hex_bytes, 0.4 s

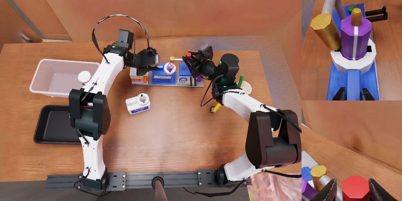R 150 599 426, -68 17 72, 73 0 69, 30. L 21 650 408, 82 56 11, -3 23 -97, 14. Camera 801, -1 94 35, 100 1 0

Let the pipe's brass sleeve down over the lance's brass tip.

8D48017C37F2812802D7F7FE801805800800800FEC
